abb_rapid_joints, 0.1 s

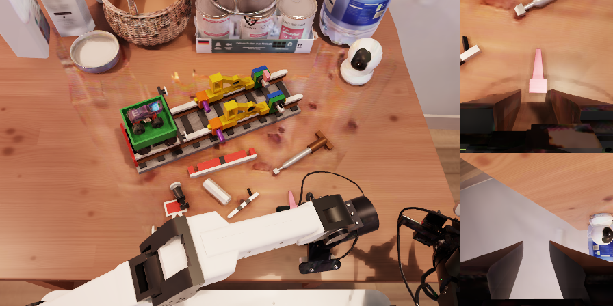R joints -26 25 26 -35 3 1, 199 -400 149, 72 -38 -59, 47 88 0, 28. L joints -72 149 133 -69 -25 103, 245 -160 16, 43 7 -90, 15 -99 -1, 34. Camera 3 -4 784, 45 -2 -90, 2 -100 3
T_ROB_R: MoveAbsJ [-26.3,25.3,25.6,-35.1,3.4,1.1], vmax, fine, tool0;
T_ROB_R: g_MoveTo 28.0;
T_ROB_L: MoveAbsJ [-72.1,148.7,133.4,-68.9,-25.3,102.6], vmax, fine, tool0;
T_ROB_L: g_MoveTo 34.0;

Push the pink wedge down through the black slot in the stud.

T_ROB_R: g_MoveTo 27.1;
T_ROB_L: MoveAbsJ [-72.0,148.2,132.3,-67.3,-25.5,103.3], vmax, fine, tool0;
T_ROB_L: g_MoveTo 7.9;
